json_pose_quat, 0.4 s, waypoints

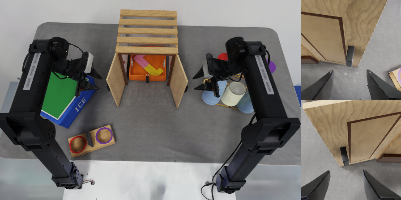R 366 -178 198, -1 64 -77, 100 3 1, 44. L 359 209 193, 0 -64 -76, -100 1 0, 44. Camera 1 1 855, 40 0 -92, 2 -100 1
{"right": {"position": [0.366, -0.178, 0.198], "rotation": [0.241, -0.655, -0.676, -0.239], "gripper": 0.044}, "left": {"position": [0.359, 0.209, 0.193], "rotation": [0.244, 0.662, -0.666, 0.242], "gripper": 0.044}}

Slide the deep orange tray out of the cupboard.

{"right": {"rotation": [0.241, -0.655, -0.676, -0.238]}, "left": {"position": [0.360, 0.214, 0.199], "rotation": [0.239, 0.673, -0.655, 0.247]}}
